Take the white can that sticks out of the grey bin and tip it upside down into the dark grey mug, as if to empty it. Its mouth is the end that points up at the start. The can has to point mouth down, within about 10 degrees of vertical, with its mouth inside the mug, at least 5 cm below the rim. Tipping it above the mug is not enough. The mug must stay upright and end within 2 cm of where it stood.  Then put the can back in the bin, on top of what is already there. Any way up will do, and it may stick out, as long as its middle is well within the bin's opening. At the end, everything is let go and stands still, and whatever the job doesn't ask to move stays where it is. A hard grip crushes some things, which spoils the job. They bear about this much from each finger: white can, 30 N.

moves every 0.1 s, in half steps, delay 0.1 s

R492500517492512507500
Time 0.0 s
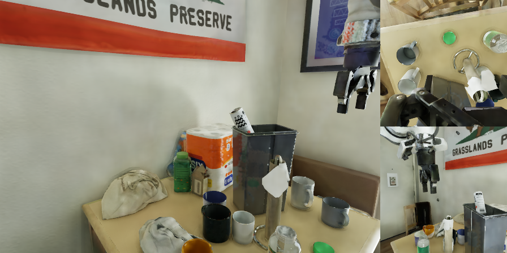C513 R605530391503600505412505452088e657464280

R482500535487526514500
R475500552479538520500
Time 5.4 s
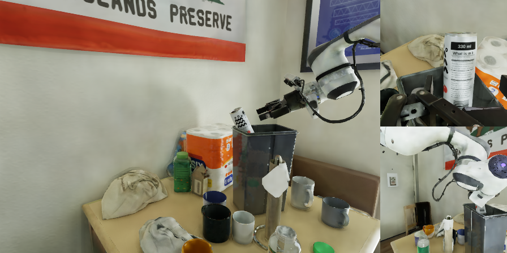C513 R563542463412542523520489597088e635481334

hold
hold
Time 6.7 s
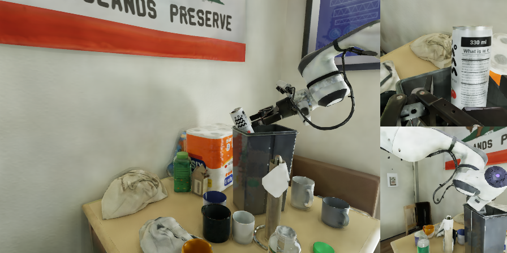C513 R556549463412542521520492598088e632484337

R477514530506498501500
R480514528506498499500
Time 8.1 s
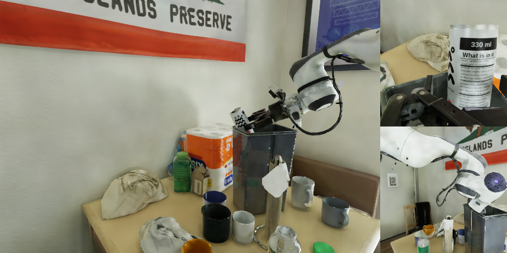C513 R550553467412542522519489598088e629488341

R501500504
R502496500
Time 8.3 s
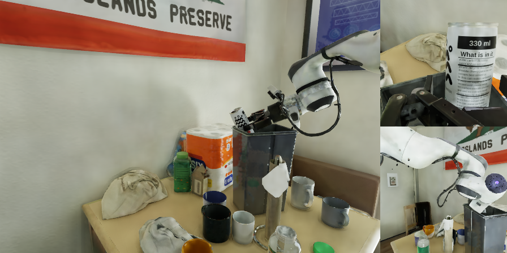C513 R550553468412542522519489598088e629489342

R504496499
R505496497
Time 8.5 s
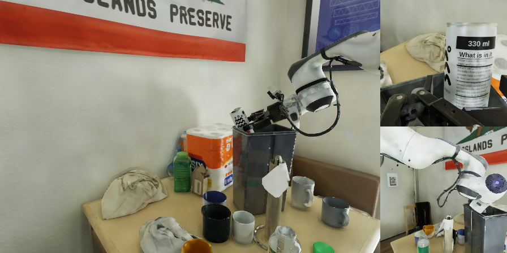C513 R550553468412542522519488597088e628489342

R505498495
R503498495
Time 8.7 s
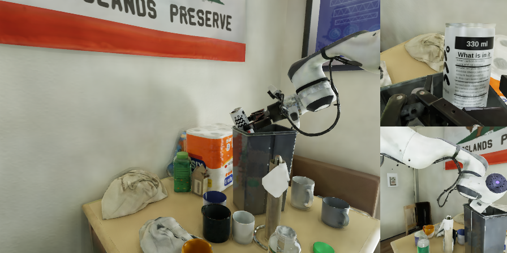C513 R550553468412542522519488597088e628489342

R501498494
R501498494
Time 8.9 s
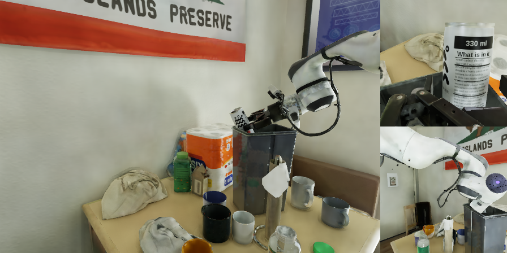C513 R550553468412542522519488597088e628489342

R501498494
R501498494
R501498494498500502465
R501498494498500502465
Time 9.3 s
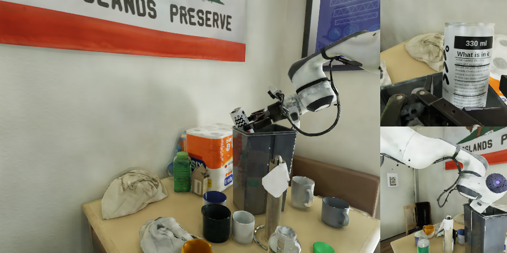C513 R550553468412542522519488597087e628489342

R501498494498498502467
R501500494498498502477
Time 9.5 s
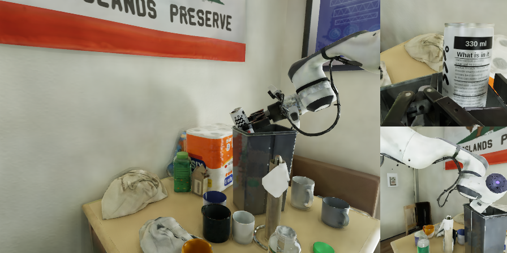C513 R550553468412541523519488597071e628489342

R502500492498498502486
R501500494
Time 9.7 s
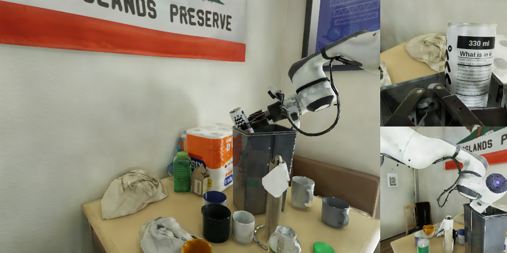C513 R550553468412541522519488597055e629489342

R501500494
R501498496
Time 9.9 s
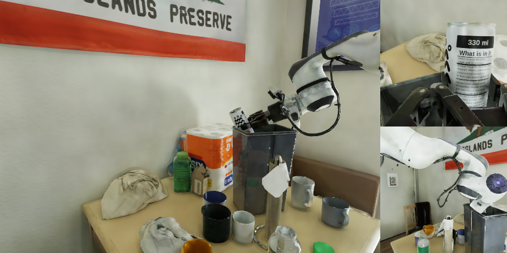C513 R550553468412541522519489598052e629489342

hold
hold
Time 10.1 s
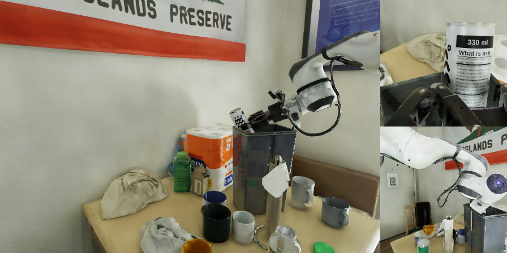C513 R550553468411541521519489598052e629489342

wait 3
R500484500
R500466500
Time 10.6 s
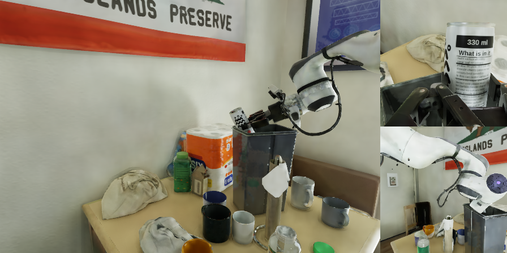C513 R550553468411541521519489598052e629489342

R500434500
R500408500
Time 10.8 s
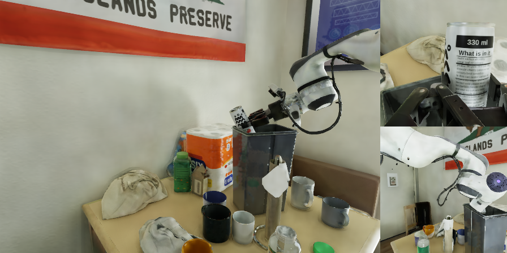C513 R550550467411540522519490598052e629488341

R500390500
R502380502
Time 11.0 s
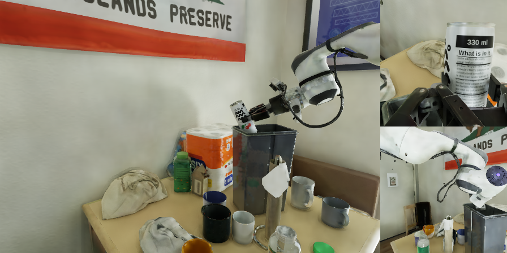C513 R550543467411539522519490598052e630487339

R501418506501500494500
R500458508501500494500
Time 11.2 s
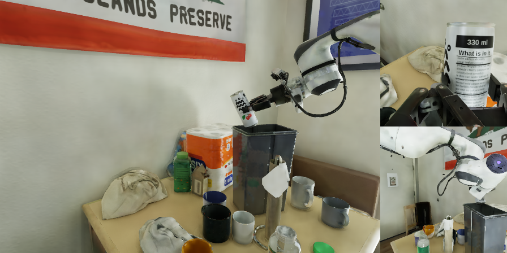C513 R550533466410539522520490598052e631484337

R498494510502500492500
R498514510500498492500
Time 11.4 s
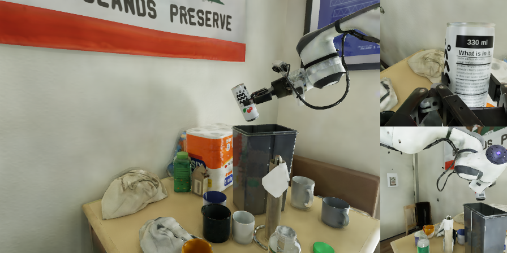C513 R550529466410538522520490597052e632483336

R496516511500498492500
R496514511501498494500
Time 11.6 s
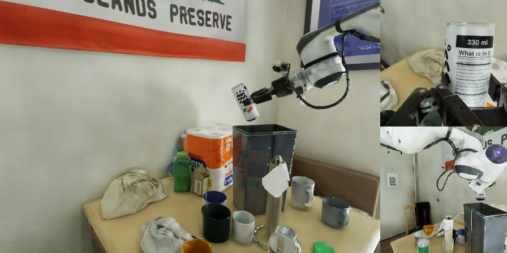C513 R551529466411539522520490598052e632483336

R495510513
R496506511
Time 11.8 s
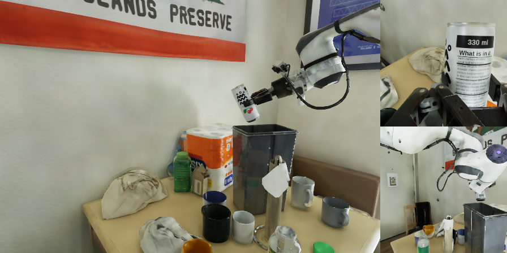C513 R551530466411540522519490598052e631483336

R496504509
R497500505
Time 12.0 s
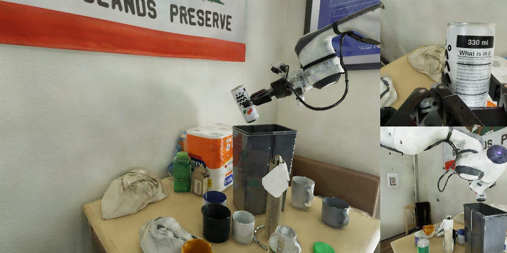C513 R550530467411541522519489598052e631484337

R497498504
hold
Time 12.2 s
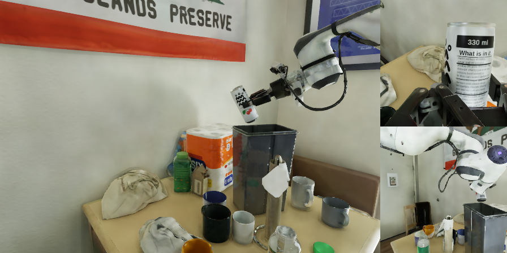C513 R550531468411541522519489598052e631485337

hold
hold
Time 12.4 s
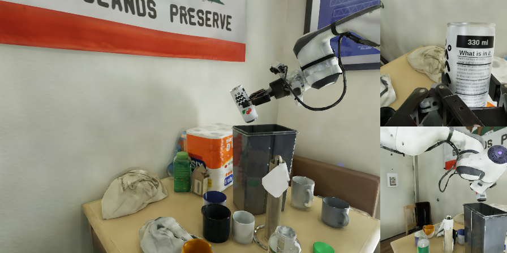C513 R550530468411541522519489598052e630485338

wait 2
R529498488509496498500
R558494477519492498500
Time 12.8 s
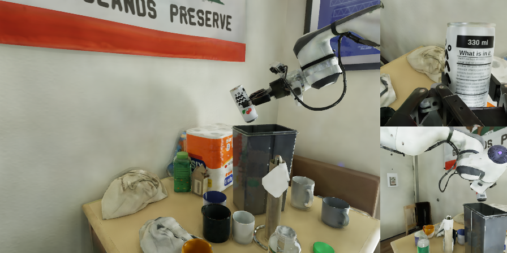C513 R550530468411541522519488598052e631485338

R584492469529488498500
R575490465524490501500
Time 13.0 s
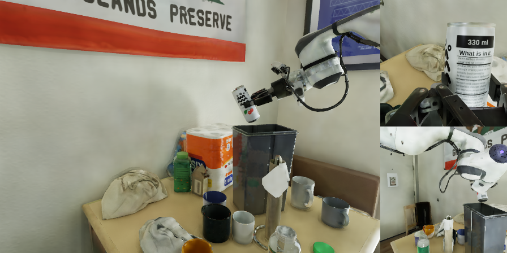C513 R553531468412541522517484597052e631484337

R579488455526488501500
R580486449530488502500
